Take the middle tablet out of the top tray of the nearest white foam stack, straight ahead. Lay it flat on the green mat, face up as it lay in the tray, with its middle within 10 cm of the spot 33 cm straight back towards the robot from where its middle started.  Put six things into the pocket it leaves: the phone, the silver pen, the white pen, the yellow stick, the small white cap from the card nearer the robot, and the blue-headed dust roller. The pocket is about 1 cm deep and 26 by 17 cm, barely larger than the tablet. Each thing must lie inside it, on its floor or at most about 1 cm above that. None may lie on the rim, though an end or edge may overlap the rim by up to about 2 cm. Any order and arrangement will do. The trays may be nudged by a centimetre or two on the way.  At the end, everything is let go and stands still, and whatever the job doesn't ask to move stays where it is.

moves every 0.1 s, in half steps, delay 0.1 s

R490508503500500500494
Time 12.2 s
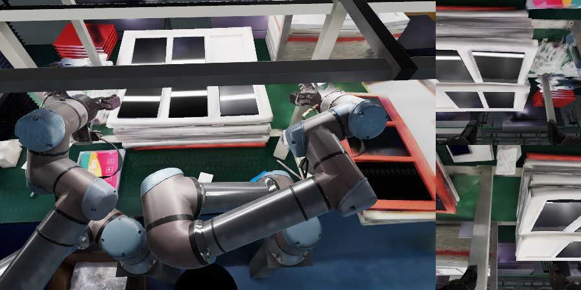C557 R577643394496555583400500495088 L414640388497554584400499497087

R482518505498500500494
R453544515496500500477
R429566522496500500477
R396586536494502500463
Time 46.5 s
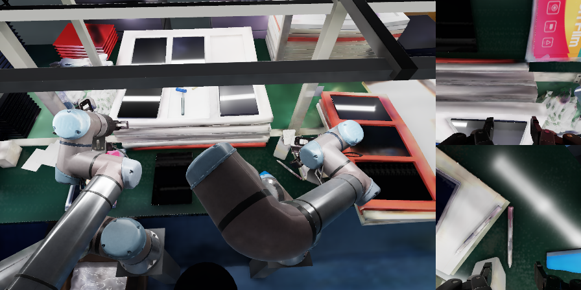C557 R585722375477594525428500431055 L411683393498579561400500497049

hold
hold
hold
hold
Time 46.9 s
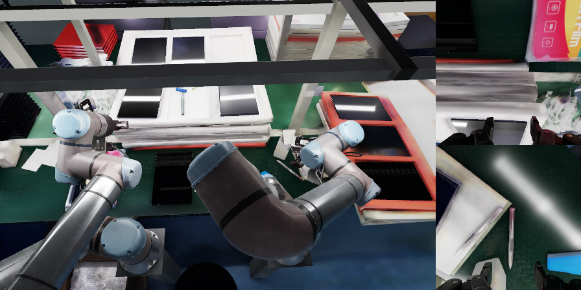C557 R586723375477594525428500430055 L411683393498579561400500497049

R498512502500502500476
R496524504500502500476
R491558510500502500476
R485588515
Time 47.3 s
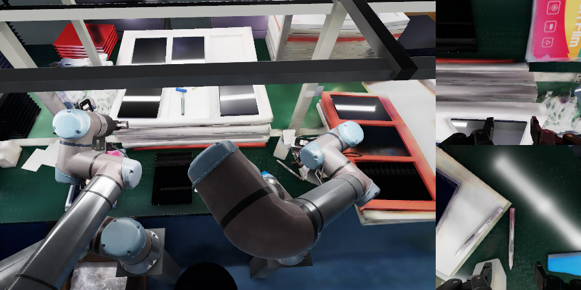C557 R586724376477594525428501431050 L411683393498579561400500497049

R485606515500500500487
R483614515
R487596511
R490578507
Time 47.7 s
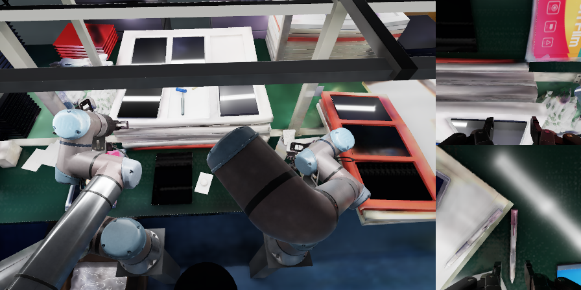C557 R584735378477594525428501431031 L411683393498579561400500497049

R494552504
R496534502
R498520500500500500468
R498510500500500500468
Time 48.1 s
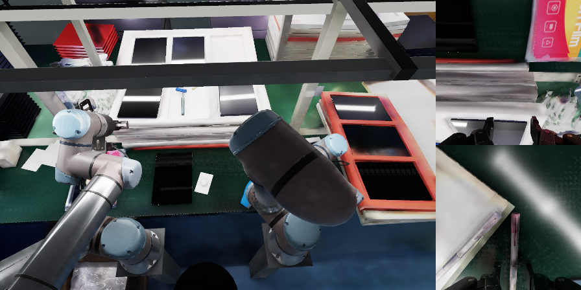C557 R583743378477594525428501431031 L411683393498579561400500497049

R498506500500500500468
hold
R500502500500500500480
R500500500500500500492
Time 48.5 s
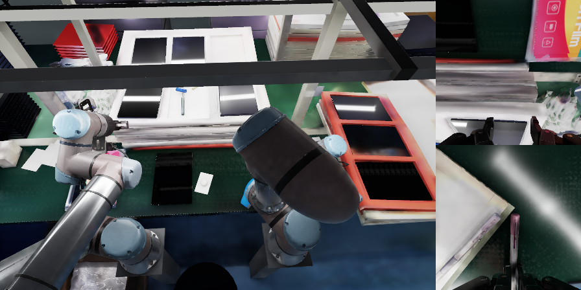C557 R583744378477594525428501431008 L411683393498579561400500497049

R500500500498500502492
R500500500498500502492
R500492500
R498484500
R494454500
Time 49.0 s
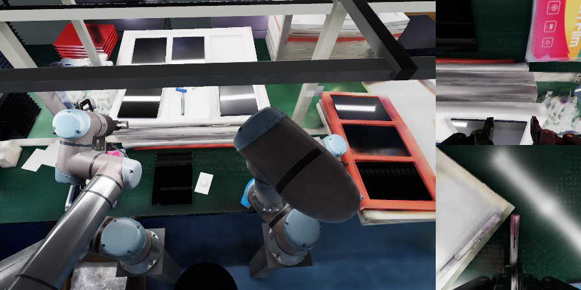C557 R583744378476594524428500431008 L411683393498579561400500497049

R492426502500502498492
R466394502500508498492
R440370505500514498492
R399360506498524498492
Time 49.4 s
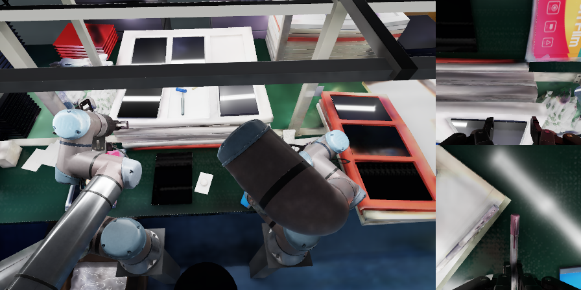C557 R582738378476594524428499431008 L411683393498579561400500497049

R367358509498530498492
R343360509496536498492
R329364510496538498492
R321364510496540498492
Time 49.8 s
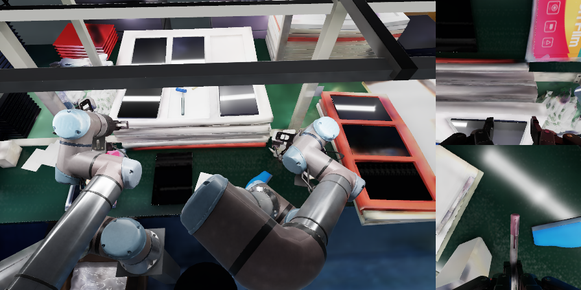C557 R567720380480595526420499440008 L411683393498579561400500497049

R317366510498540498492
R317368514498542498492
R315372516498540498492
R316390534498538498492
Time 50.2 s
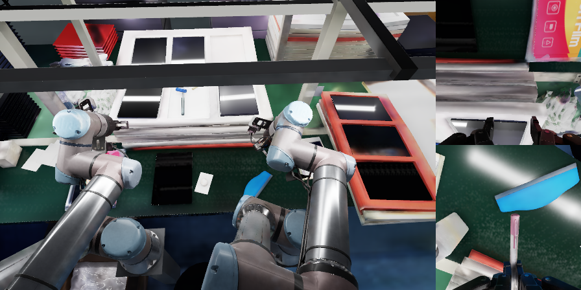C557 R548706381485595527412499452008 L411683393498579561400500497049

R315408550498536500492
R315436578500532500492
R314458598500528500492
R313476616500526500492
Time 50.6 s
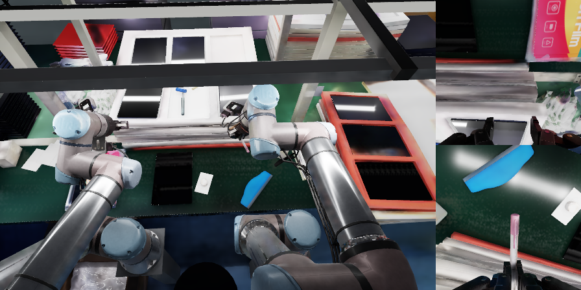C557 R524693387490596527405499468008 L411683393498579561400500497049

R313488626500524498492
R312496632500522498492
R314500634498522498492
R314502634498522500492
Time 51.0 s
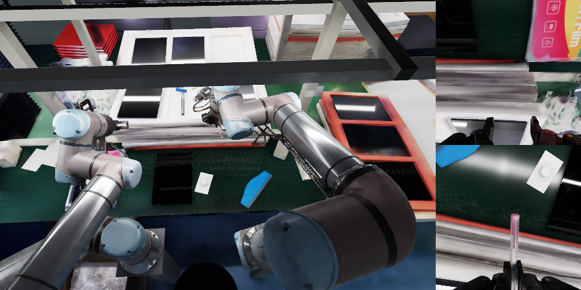C557 R505691400493596528403499477008 L411683393498579561400500497049

R314502634498522500492
R316502634498522500492
R316502634498522498492
R333512623498520498492
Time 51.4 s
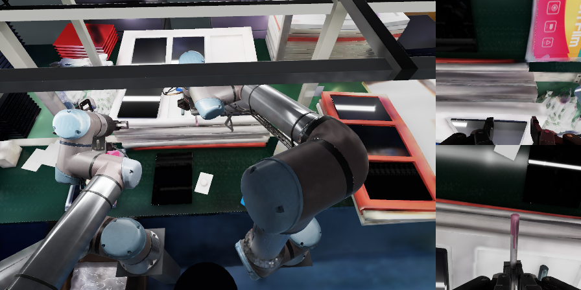C557 R480691418496596527401499487008 L411683393498579561400500497049

R350522610500518498492
R385538584500514500492
R417550559500510500492
R450550537
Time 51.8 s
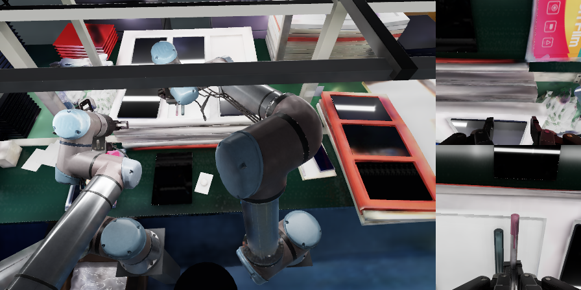C557 R461694432499596527400500495008 L411683393498579561400500497049

R471548522
R485534511
R494524506
R498512504
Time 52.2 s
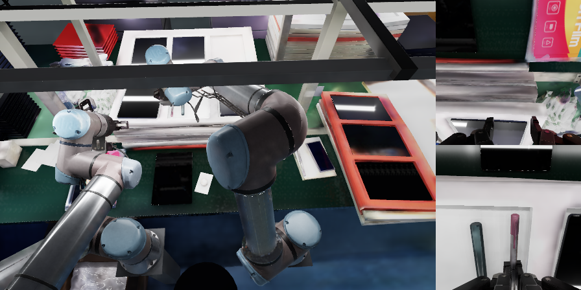C557 R457699435499596527400500497008 L411683393498579561400500497049

R500508500
hold
hold
hold
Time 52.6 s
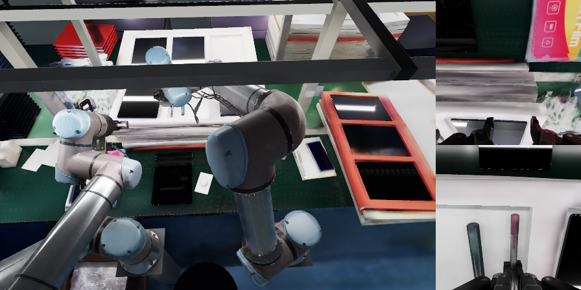C557 R456701436499596527400500497008 L411683393498579561400500497049

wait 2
R500498500500500500514
R500498500500500500510
R500492500500500500510
R500488500500500500510
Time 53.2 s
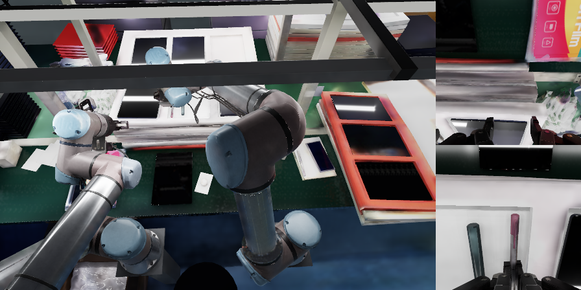C557 R456701435499596527400500497010 L411683393498579561400500497049

R504468498500500500505
R508450496
R533434484
R556426471504498500500
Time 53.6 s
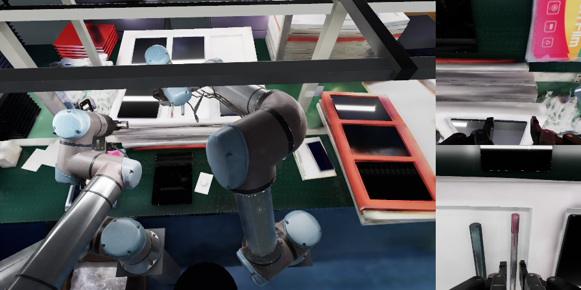C557 R457700435499596527400500497018 L411683393498579561400500497049

R595438451
R626456431506498502500
R653472417506498502500
R670484407506498504500
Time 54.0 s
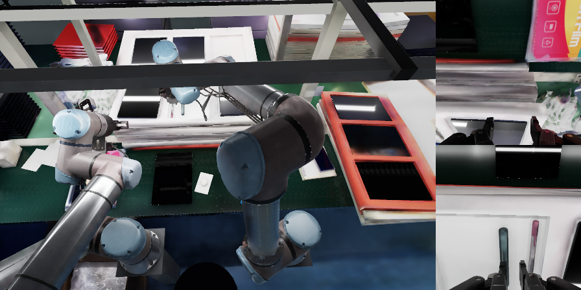C557 R467691430499596528400500496018 L411683393498579561400500497049

R678492400506498504500
R682496398508498502500
R684500396508498502500
R684500394508498502500
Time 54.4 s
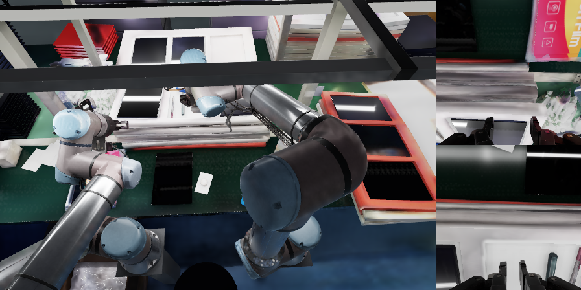C557 R488690418498595530400499496018 L411683393498579561400500497049

R686502394508496502500
R684502394508496502500
R684502394506496502500
R684502396506498502500
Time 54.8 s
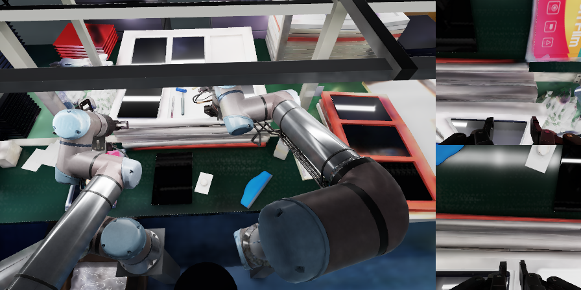C557 R508690407497594533400498495018 L411683393498579561400500497049

R684504394506498502500
R684504396508498502500
R682504394508498502500
R682504396508498502500
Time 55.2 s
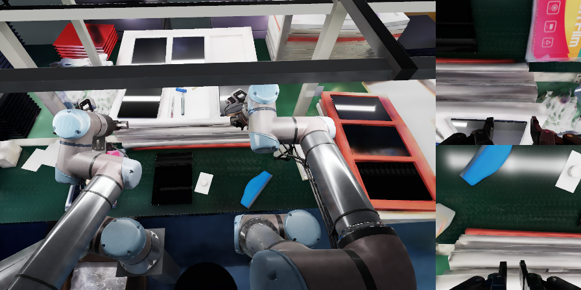C557 R534690393495594535400497493018 L411683393498579561400500497049

R680506398508498502500
R678508400508498502500
R673522418508496502505
R668538435510496503505
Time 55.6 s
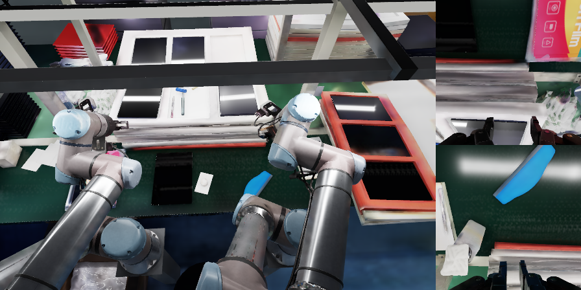C557 R557690381494593537400497492018 L411683393498579561400500497049

R658566471510496503516
R652590501512496503516
R647612526512496503523
R644628544512496505522
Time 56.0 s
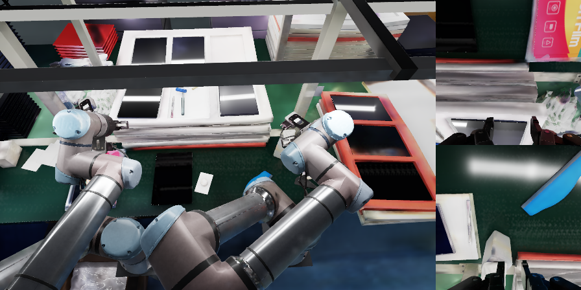C557 R576697376492591540401496491027 L411683393498579561400500497049

R631628550510498505523
R621624551510498505519
R594600541508498502515
R572578532506498502511
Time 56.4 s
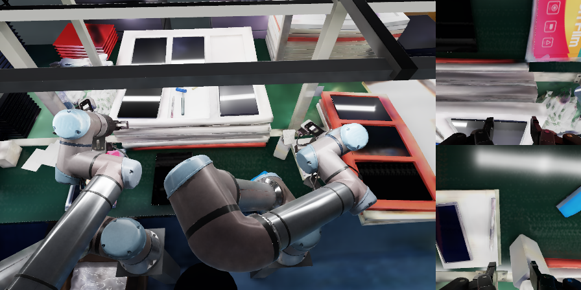C557 R591711381490589544401494489045 L411683393498579561400500497049

R545552521504498500505
R527530512
R514516507
R508508502
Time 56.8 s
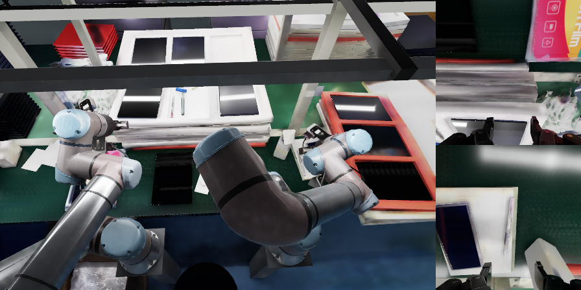C557 R600720385489588546401494488056 L411683393498579561400500497049

R504504502
hold
hold
hold
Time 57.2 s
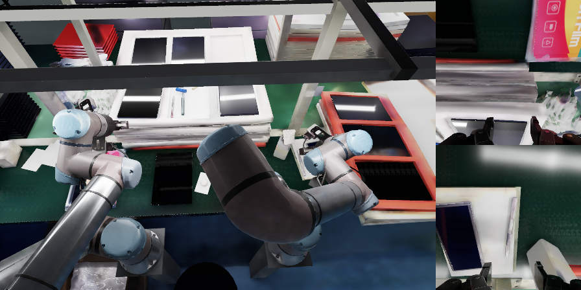C557 R600721385489588546401494488056 L411683393498579561400500497049

hold
hold
R498510500500502500466
R498524502500504500466
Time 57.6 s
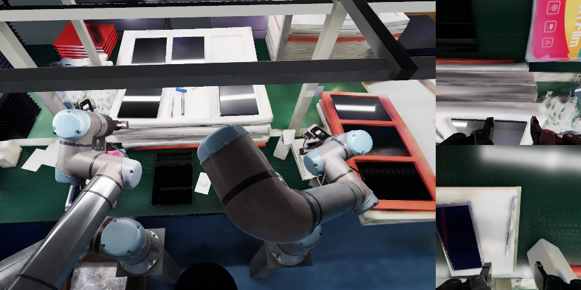C557 R600721385489588546401494488056 L411683393498579561400500497049

R498558506500508500466
R497588510500512500490
R497604510500512500477
R497612510500512500492
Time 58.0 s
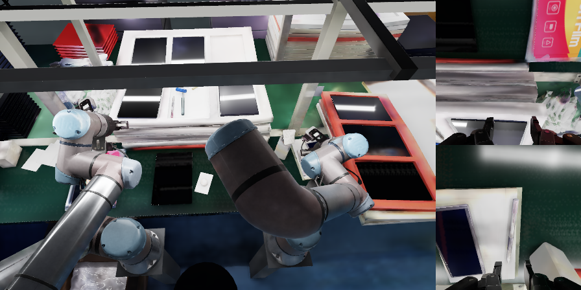C557 R600727386491588546401494491026 L411683393498579561400500497049

R496596506500508500500
R496578504
R496552502
R498534500
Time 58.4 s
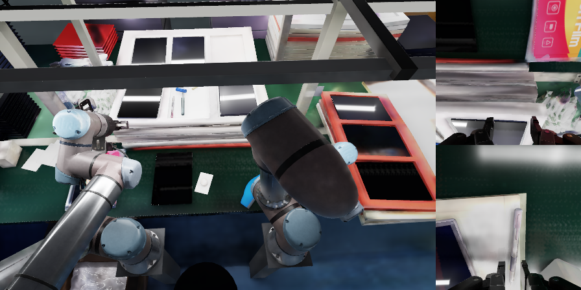C557 R600738387492588547400494495022 L411683393498579561400500497049

R498520500500502500478
R500510498500500500478
R500504500500500500478
hold
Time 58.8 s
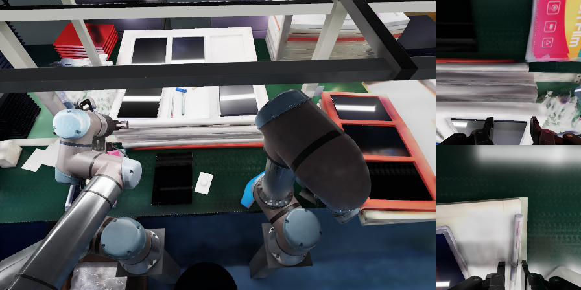C557 R600741387493588547400494495016 L411683393498579561400500497049

R500500500500500500489
R500500500500500500492
R500500500500500500492
R500494500500500500492
R500486500
R500456498
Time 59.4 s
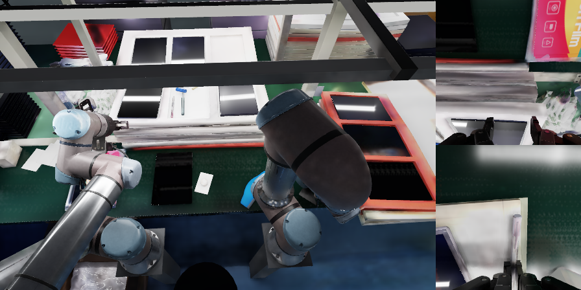C557 R600742387492588547400494495008 L411683393498579561400500497049

R502426498
R502380494
R501344490
R497318484
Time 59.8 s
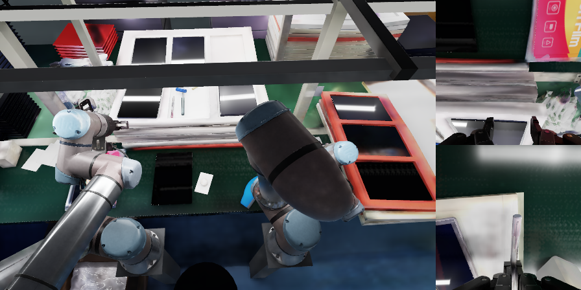C557 R600734387492588547400494495008 L411683393498579561400500497049

R491302477
R465312482
R439328487498500500492
R394362502
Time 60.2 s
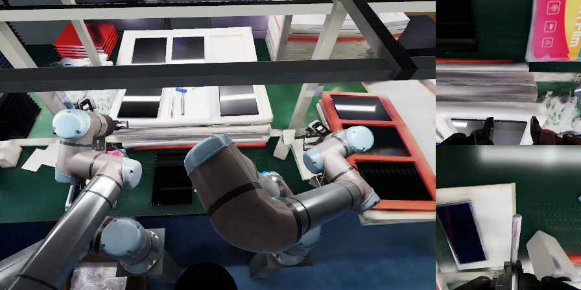C557 R599712385492588547400494495008 L411683393498579561400500497049

R357390516496500500492
R326416526
R308432535496500500492
R299446543496500500492
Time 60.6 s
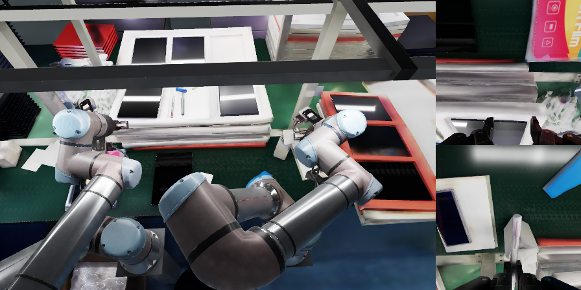C557 R584698386492589546400494495008 L411683393498579561400500497049

R295454550
R294466560496500500493
R294476568
R293484578
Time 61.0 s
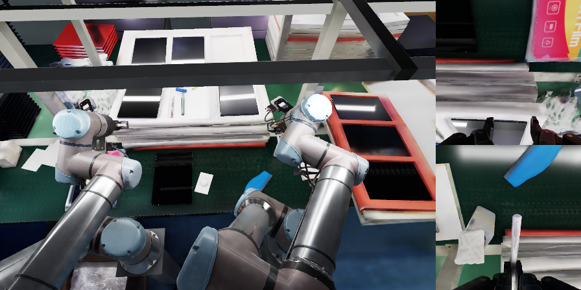C557 R560692393492590544400494495007 L411683393498579561400500497049

R293490584
R293494588498498500493
R293496588
R293498590
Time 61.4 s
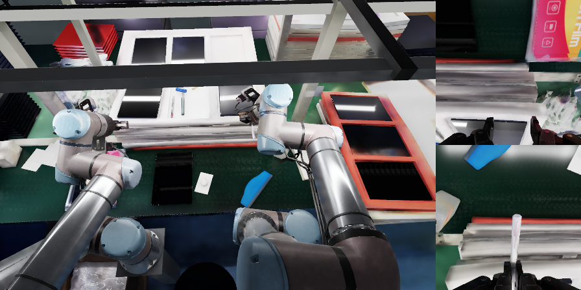C557 R535691402492590543400494495007 L411683393498579561400500497049

R293498590
R295500591
R295500591498500500493
R295500591
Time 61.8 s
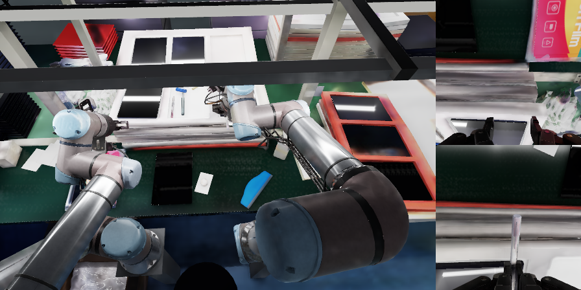C557 R511690414492590542400494494007 L411683393498579561400500497049

R295500591
R295500589
R297502589498500500493
R317514580
